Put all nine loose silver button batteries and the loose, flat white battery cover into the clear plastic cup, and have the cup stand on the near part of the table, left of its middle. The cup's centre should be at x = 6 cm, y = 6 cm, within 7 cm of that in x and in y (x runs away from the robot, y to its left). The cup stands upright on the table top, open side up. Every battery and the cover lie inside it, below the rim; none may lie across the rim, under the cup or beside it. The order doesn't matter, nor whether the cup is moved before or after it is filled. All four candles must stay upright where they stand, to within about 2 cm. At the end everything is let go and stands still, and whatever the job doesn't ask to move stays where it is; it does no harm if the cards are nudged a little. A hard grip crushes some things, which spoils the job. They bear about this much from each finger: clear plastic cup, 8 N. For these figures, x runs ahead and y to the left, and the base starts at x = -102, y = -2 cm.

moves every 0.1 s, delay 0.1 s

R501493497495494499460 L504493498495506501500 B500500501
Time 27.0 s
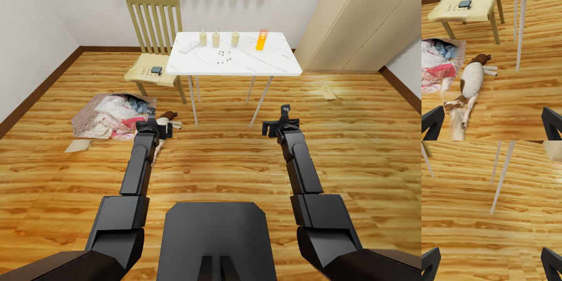C560 R572628348510554584599485498099e578605231 L433630348491553584599514501099e427605230

R500483495491487498460 L506484497491513502500
R510465493493485495470 L506465499494515504500
R511458492494485495491 L505454501495515505500
R508454493495485496500 L513451501495516503500
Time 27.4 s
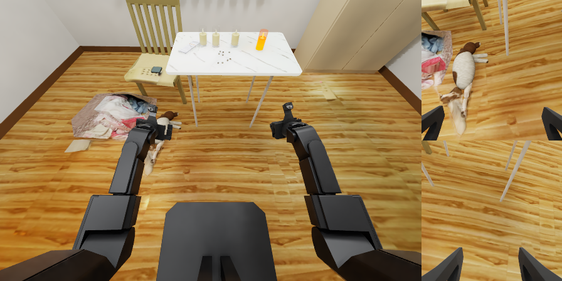C560 R573625343496567574597485518054e587601231 L437627344504567574597515482100e421603232

R508454494494485496500 L512453500495515504500
R509455494494485496500 L512455499494515504500
R511455494494485495500 L513456498494516504500
R511456493494486495500 L511456499494516504500
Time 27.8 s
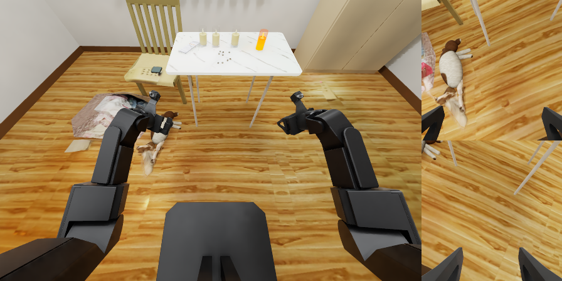C560 R573611337482578560590488543054e601593235 L444612341517577561590512458100e413598240

R511457493494486496500 L511458498494515504500
R508459491493485496500e541459518 L511459498494515504500
R510461491493485495500e544451518 L512460496493515504500e470466535
R510466490492484493500 L509463498493515505500e450444539
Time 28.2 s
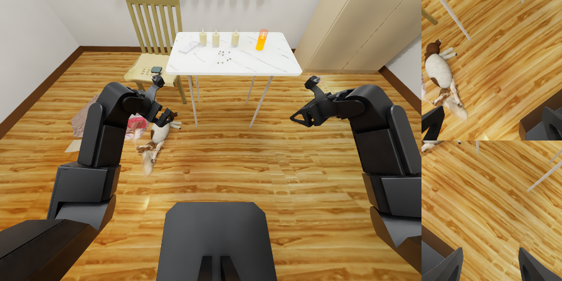C560 R577596332472585545578493562054e615581241 L451598339528585544578506438100e406590253

R506471492491485495500 L504467497493516507500
R503480495491485496500e525454521 L500477498492515507500
R507488498490486495500e528443521 L501486499491515506500e473441530
R512496499493493494500 L496497502494507505500e484463517
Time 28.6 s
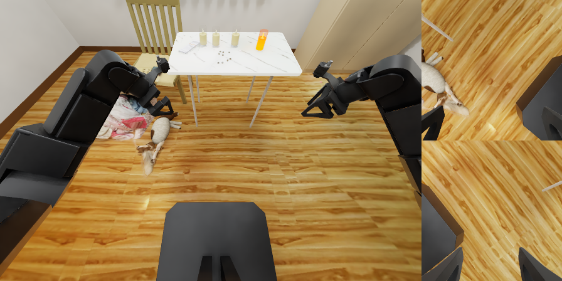C560 R577585328466590526560500580054e626565248 L456586336534591525560500420100e391570266

R507500503498499497500 L487501506499499504500
R500505500 L493503501
R500504500 L494503500
R500504500 L494502500
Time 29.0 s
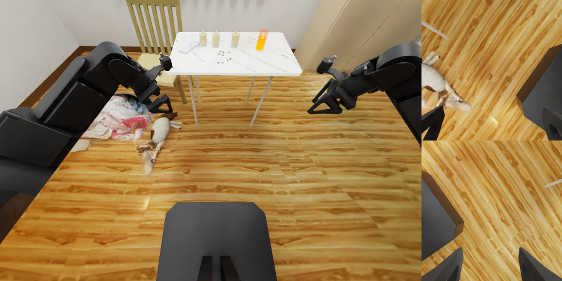C560 R579583328468592522557500582054e630556251 L455585337531592522556500417100e388562271

R500504500 L494502500
R500503500 L495502501
R499502500 L497501501
hold
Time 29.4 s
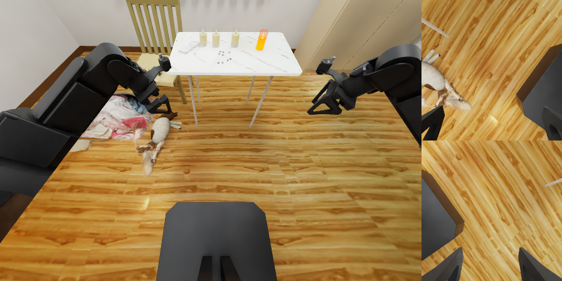C560 R579583328468592522557500582054e630556251 L454586337531593522557500418100e387562270

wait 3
B505501500
B510501500
B514502500
B518503500
B520504500
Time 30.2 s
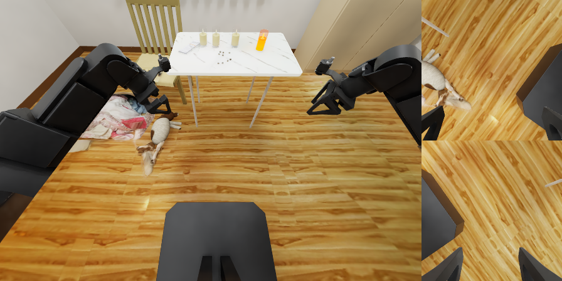C560 R579584329469592522557500582054e629556251 L454586337530593521557500418100e387561271

B521504500
B521504500
B521504500
B521504500
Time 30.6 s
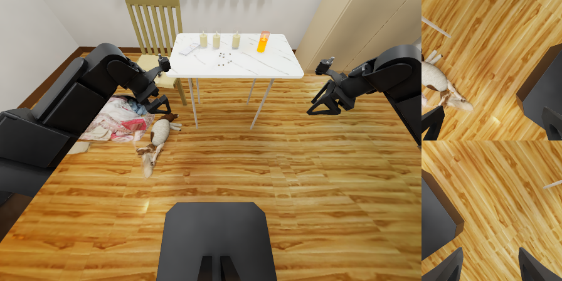C560 R583585330468592522557500582054e633557252 L457587338530593521557500418100e391563271

B521504500
B521504500
B521504500
B521504500
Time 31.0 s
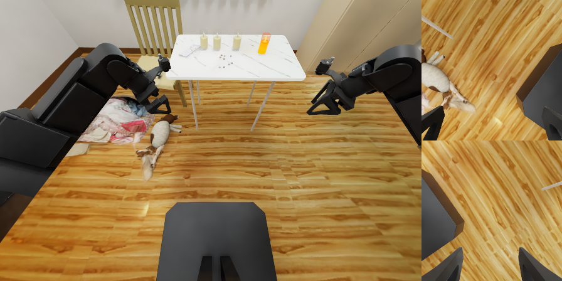C560 R580585329469592522557500582054e630558251 L455587338530593521557500418100e388563271

B520504500
B520504500
B520504500
B521504500
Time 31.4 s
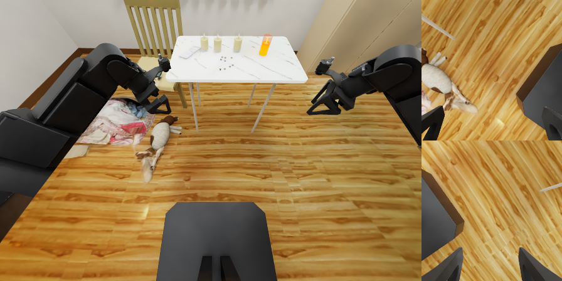C560 R581584328469592522557500582054e632557251 L456586337531593521557500418100e389562271

B521504500
B521504500
B521504500
B521504500
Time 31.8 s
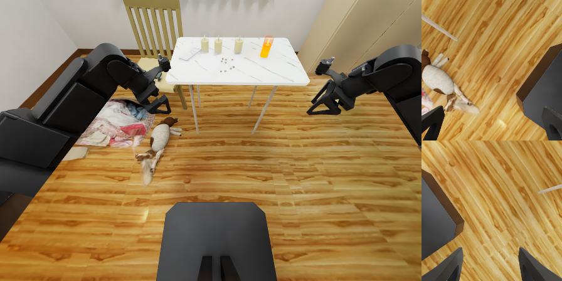C560 R584586328469592522557500582054e634559250 L459589337531593521557500418100e392564270

B521504500
B521504500
B521504500
B520503500
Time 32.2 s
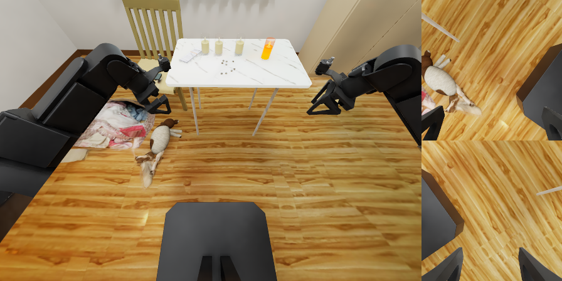C560 R582584332468592521556500583054e633557254 L456586339530593522558500419100e390562271

B520503500
B520504500
B520504500
B521504500
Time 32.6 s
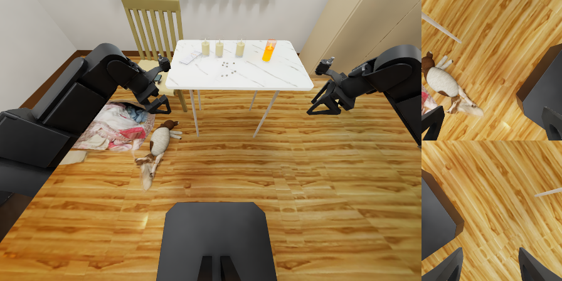C560 R581585327469592522558500582054e631557250 L456587336531593521557500418100e389563270

B521504500
B521504500
B521504500
B521504500
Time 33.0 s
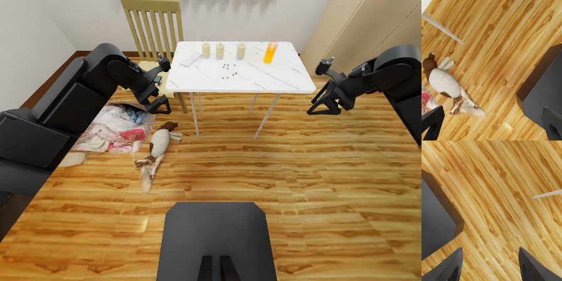C560 R581589332468592521556500583054e633562255 L456592338530593522559500419100e391567271

B521504500
B521504500
B521504500
B520504500
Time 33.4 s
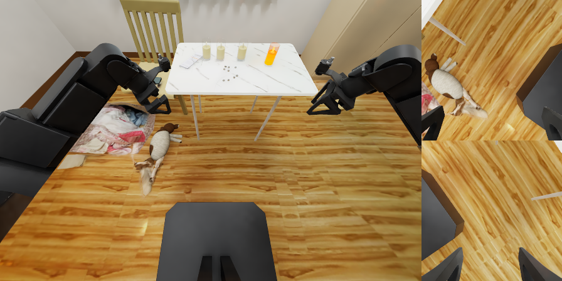C560 R582582331468592521556500583054e633555254 L457585338530593522558500419100e391560271

B520504500
B520504500
B521504501
B521504500
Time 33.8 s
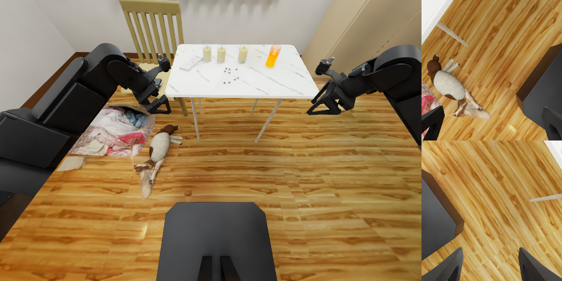C560 R582585331469592522558500582054e632557253 L457587340531593521557500418100e390563274

B521504500
B521504500
B521504500
B521504500
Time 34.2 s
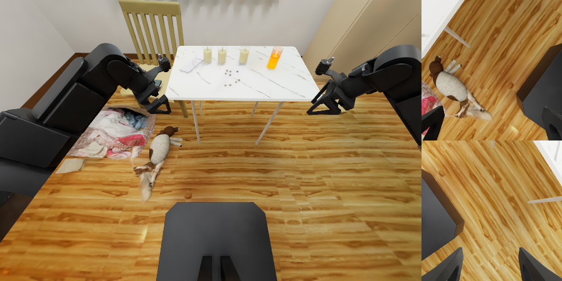C560 R584584328468592521557500582055e635557250 L458586335530593522558500418100e392562268

B521504500
B521504500
B520504500
B520504500
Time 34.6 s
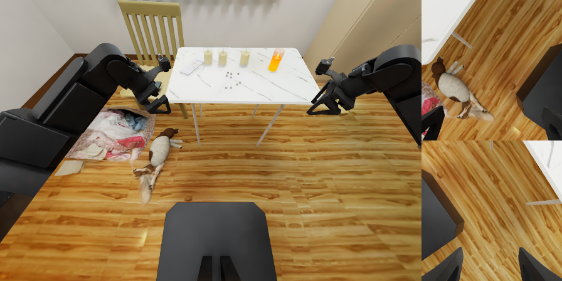C560 R581580335468592521556500583055e632552258 L455582341530593522558500419100e390558274

B520504500
B520503500
B521503500
B521504500
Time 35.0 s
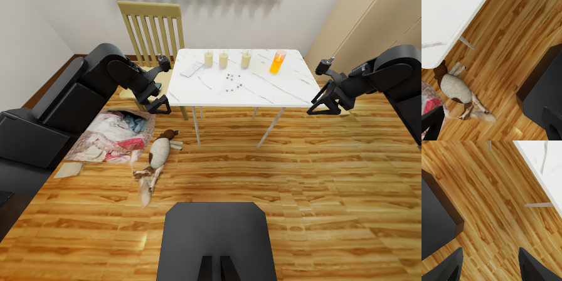C559 R583583329469592522558500582055e633555251 L458585338531593521557500418100e391560272

B521504500
B521504500
B521504500
B521504500
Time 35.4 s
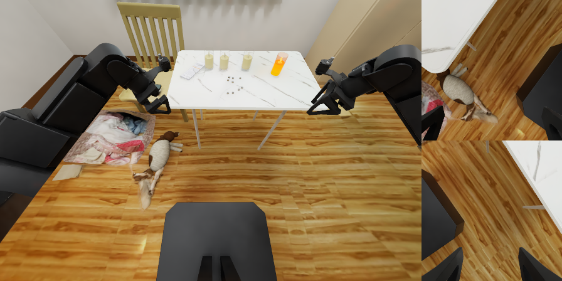C561 R585585329468592521557500582055e636557251 L460587336530593522558500418100e394563269

B521504500
B521504500
B521504500
B520504500
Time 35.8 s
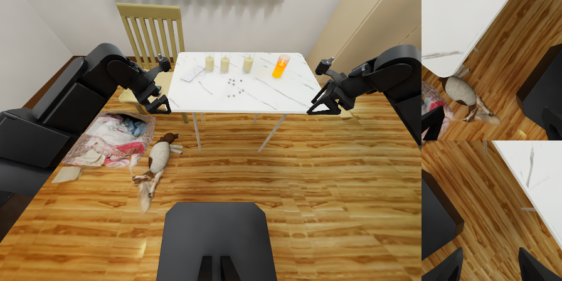C560 R583585331468592522557500582055e633558253 L458587339530593521557500418100e391563272

B520504500
B520504500
B520504500
B521504500
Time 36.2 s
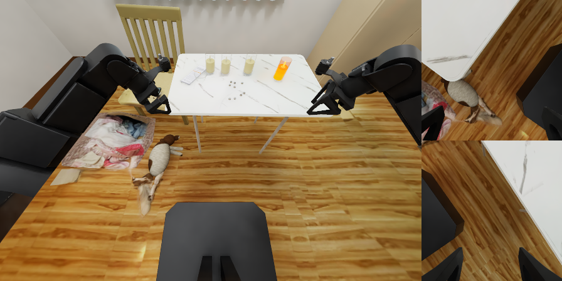C560 R581586334468592522557500582055e632559257 L456589342530593522558500418100e390564275

B521504500
B521504500
B521504500
B521504500
